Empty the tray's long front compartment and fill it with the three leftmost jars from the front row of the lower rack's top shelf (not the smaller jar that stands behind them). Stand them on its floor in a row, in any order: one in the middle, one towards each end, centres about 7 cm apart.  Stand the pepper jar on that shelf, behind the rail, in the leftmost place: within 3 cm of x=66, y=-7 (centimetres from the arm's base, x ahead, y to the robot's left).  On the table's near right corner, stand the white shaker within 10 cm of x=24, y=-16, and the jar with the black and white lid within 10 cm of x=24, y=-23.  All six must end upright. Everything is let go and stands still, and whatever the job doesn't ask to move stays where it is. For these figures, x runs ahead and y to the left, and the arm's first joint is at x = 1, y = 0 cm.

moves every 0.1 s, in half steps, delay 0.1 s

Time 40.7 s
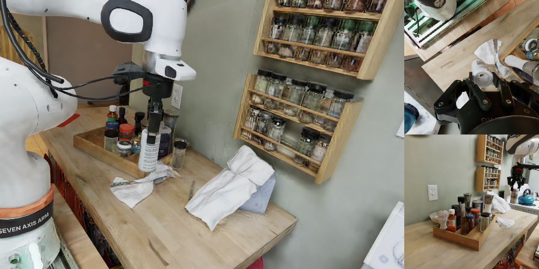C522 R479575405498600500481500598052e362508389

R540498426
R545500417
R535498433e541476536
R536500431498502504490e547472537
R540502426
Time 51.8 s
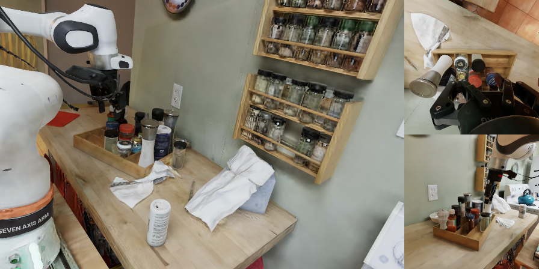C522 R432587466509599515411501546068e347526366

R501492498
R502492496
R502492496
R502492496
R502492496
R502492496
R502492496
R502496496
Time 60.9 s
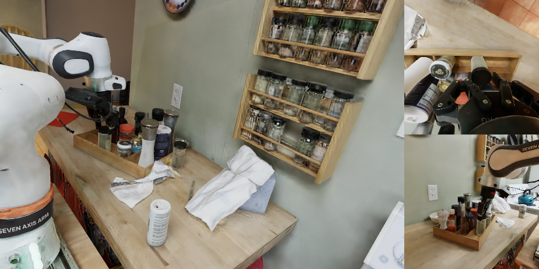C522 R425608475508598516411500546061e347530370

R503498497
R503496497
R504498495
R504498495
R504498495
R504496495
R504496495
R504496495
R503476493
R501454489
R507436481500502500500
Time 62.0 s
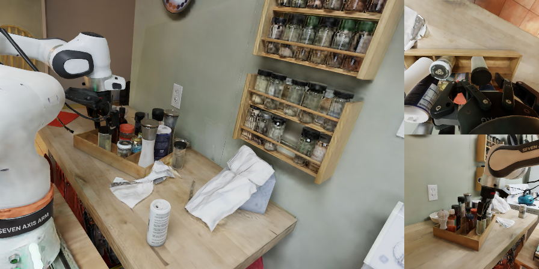C522 R425608475509598516412500547068e347531370

R510426474502504501500
R530444459504510500500
R548466443504516500500
R563486434505520498500
R571494431504520495500
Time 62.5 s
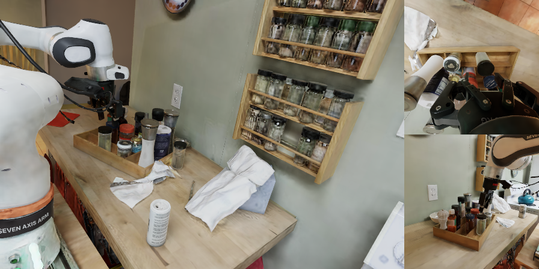C522 R430597472511598517414500551068e347529368

R576494434507522494500e498496479
R577494438509522495500e499494482
R564512452509518495500
R549530465507512499500
R531546486505506498500
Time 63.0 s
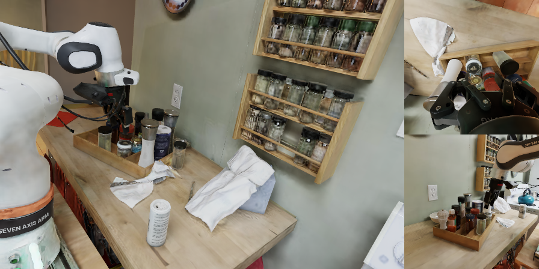C522 R444598462516597518422501562068e346530367

R521556497
R515544500
R514540504e506490520
R513534506e506488520
R509532509
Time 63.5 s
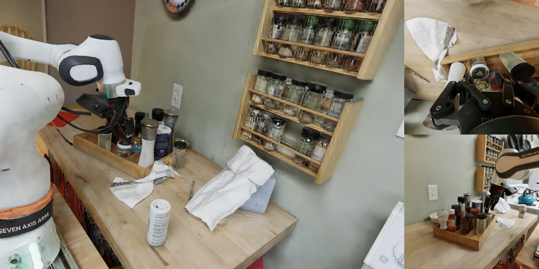C522 R447606461518597518424502565068e346531369

R507530510
R507526510503496503500
R505522509503494503500
R505522509503494503500
R503522508503494503500
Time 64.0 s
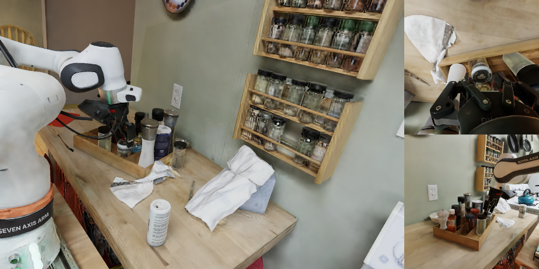C522 R448610461519597518425502566068e346533371

R503524508503494503500
R501518507503494503500
R501512507503494503500
R499506506503494503500
R499504506503494503500
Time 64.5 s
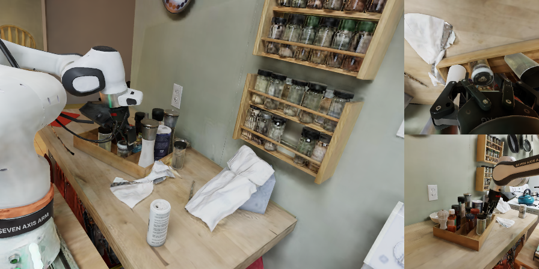C522 R449613462518597518425502566068e347533373

R499504506503494503500
R498504505503494503500
R498504504503494503500
R498504504503494503500
R498504504503494503500
R498504504503494503500
R498504504503494503500
R498504504501494503500
R499504502
hold
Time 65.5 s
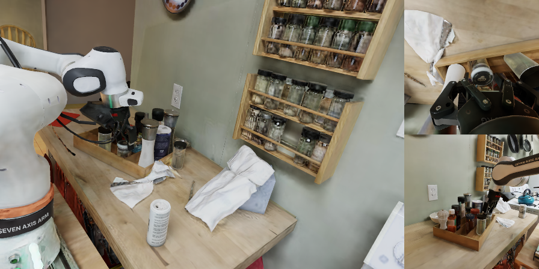C522 R449613462517597519424501565068e347532373

hold
hold
hold
hold
hold
R500500500500500500460
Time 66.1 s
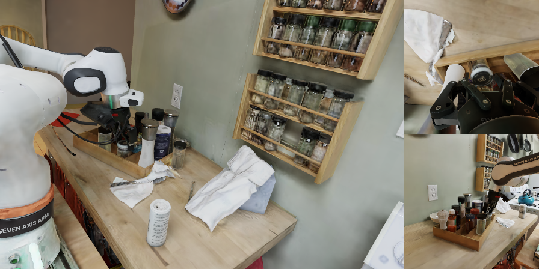C522 R449613462516597519423500564068e347531374

R500500500500500500460
R500500500500500500460
R500500500500500500460
R500500500500500500460
R500500500500500500460
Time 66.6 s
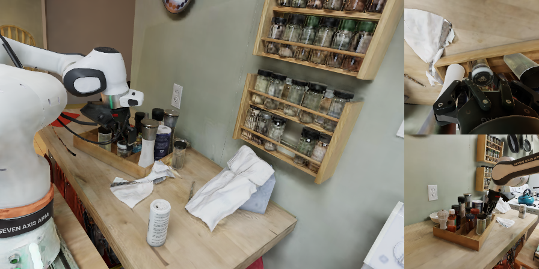C522 R449613463517597519423501564055e348530374

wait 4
R500478500
R500454500
R498426499
R497404497
R491398476
R486402458499504502490
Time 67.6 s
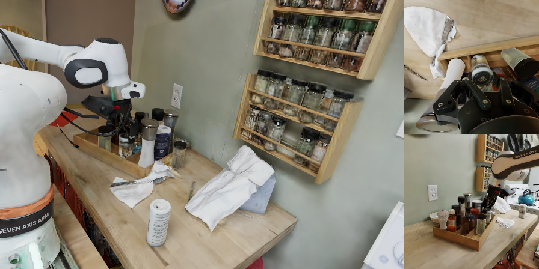C522 R449605464517597520422501563055e348529372

R478406419499508502490
R467412384499512502490
R482424375499514502490
R502436380500514500490
R523446387499514497490e497512415
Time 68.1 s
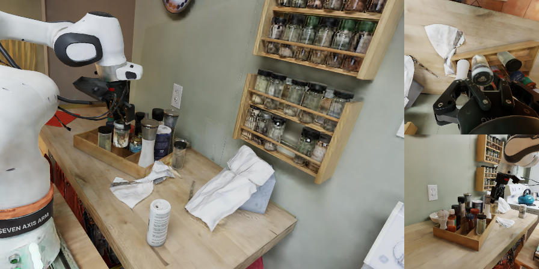C522 R447590453516597520423499564055e347525361

R524462419499514497490e499506445
R540472432498514499490
R554476439497512501490
R571474436498512499490
R561478449498508499490
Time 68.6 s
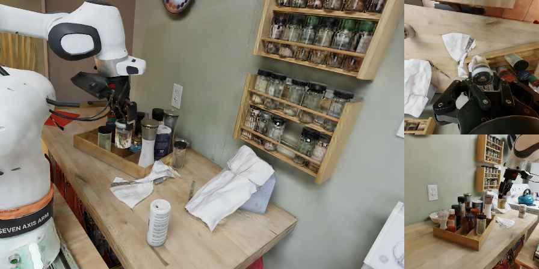C522 R454583439518596520427500568055e347524353

R565480449497508501490
R568480448497506501490
R577478443497506501490
R561484453
R561486449498506504490
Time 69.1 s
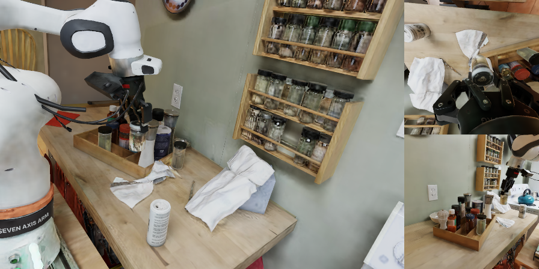C522 R466580432520596519429500571055e348521361

R563488445497506503490
R570484438497506503490
R555488448
R554490444e525470551
R556492440498504504490e529470553
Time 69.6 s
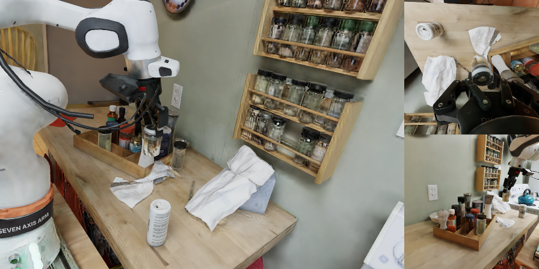C522 R479578423520596518432500574055e352515372

R564490432
R550490444
R549492441499504502490
R549494437499504502490
R555494428499506502490
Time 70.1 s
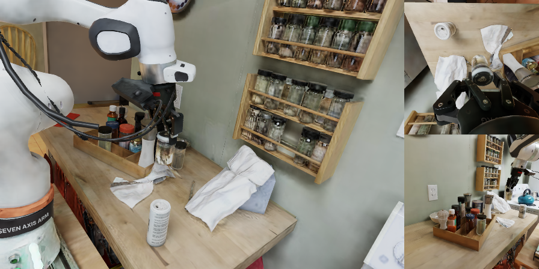C522 R490577413521596517434500575055e358510383

R543496440e541466541
R543500436498504504490e546464543
R542500431498504504490
R550498424
R538498441
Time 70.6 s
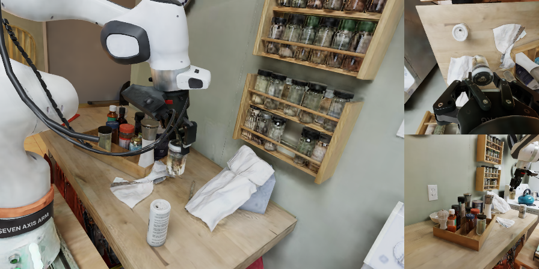C522 R500577401522596516437501578055e366505391

R539500439500504504490
R541502435500504504490
R546502424500504504490
R535500439e564458523
R536502435500502504490e571454522
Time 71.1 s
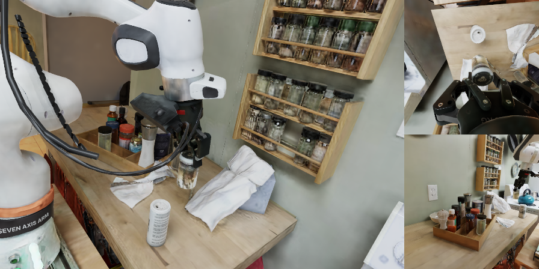C522 R508578389523596516439501580055e376497397

R540502432500504504490
R546502424
R536502440
R536510440500502504490
R538516436500504504490
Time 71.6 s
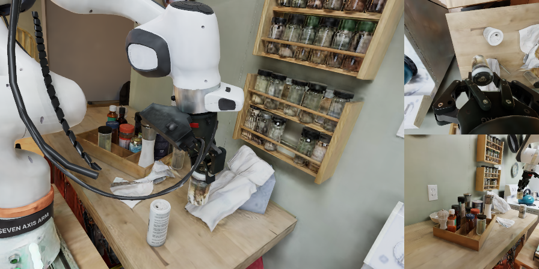C522 R516579376523596515442501581055e389490400

R540522426500504504490
R531518442500504504490
R521540455502504505490
R512562464500504504490
R506580468e576462473
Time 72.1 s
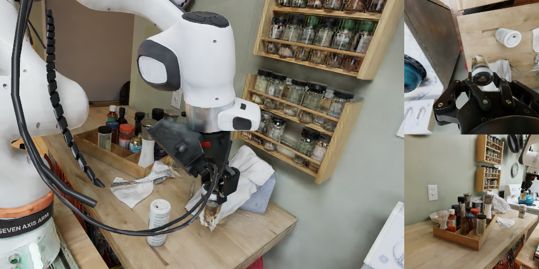C522 R522583365523596514445501583055e402482399

R495594478500504504490e575464471
R487600485
R482596492
R484572497
R487564500
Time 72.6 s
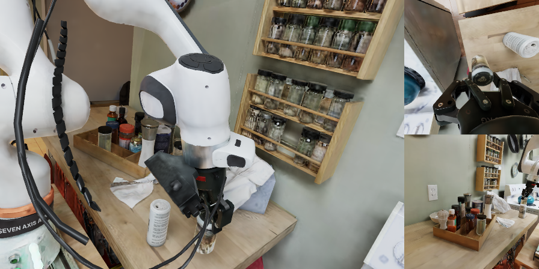C522 R522599361522597513447501585055e416476392

R488554501
R488552501
R488540501
R488532501
R491528500
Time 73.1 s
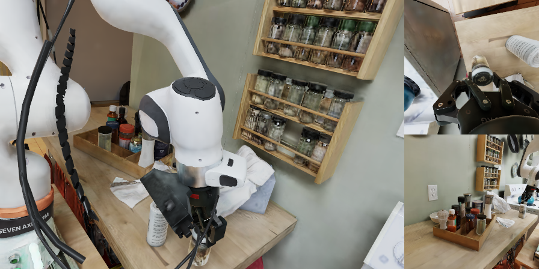C522 R521608361522597513447500585055e424472386

R491520500
R491520500e515500496
R490518502e514500498
R491516500
R491516500
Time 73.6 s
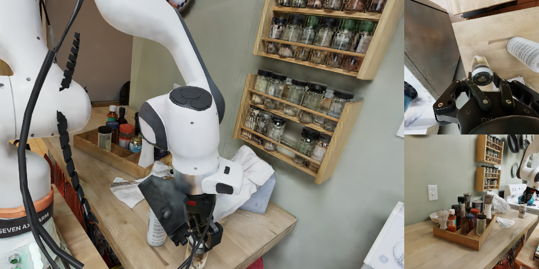C522 R520612361522597514447500585055e428471383

R488518501
R488518501
R489514499
R490510498
R490506498
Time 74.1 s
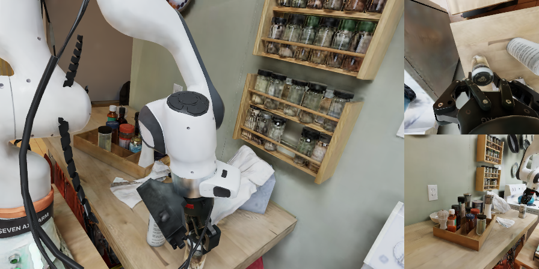C522 R519614362522597514447500585055e431470380

R492504498
R492502498
R493502497
R493502497
R493502497
R493502497
R493502497
R493502497
R495500498
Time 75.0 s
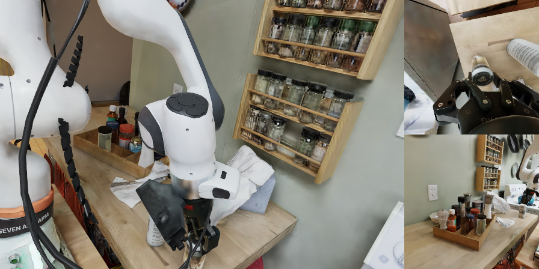C522 R519615362522597514447500585055e432470380

R496500498
hold
hold
hold
R498498499500502500515
R498498499500502500515
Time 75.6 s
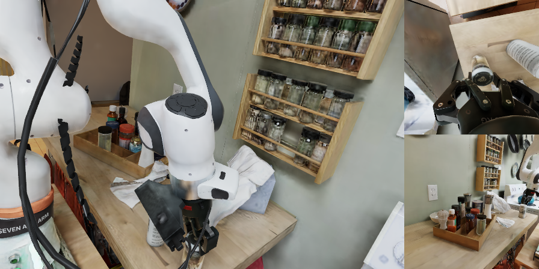C522 R518615362522597514447500585055e432470380

R498498499500502500515
R498498499498500499508
hold
hold
hold
